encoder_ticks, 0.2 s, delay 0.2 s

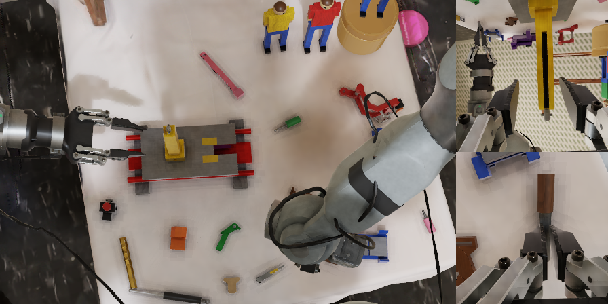R joints 13 64 -111 108 -68 32 -43, 209 -151 20, -4 -9 -100, -85 52 -1, 9. L joints 7 -61 64 -32 112 38 -88, 450 96 162, -27 -92 -28, 96 -27 -3, 38. Camera 107 33 1359, 23 -6 -97, -25 -97 0
2194,2780,782,3281,1273,2416,1559,9,2129,1357,2775,1680,3325,2482,1052,38

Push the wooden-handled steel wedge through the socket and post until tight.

2273,2788,753,3345,1323,2397,1552,0,2129,1357,2775,1680,3325,2482,1052,38
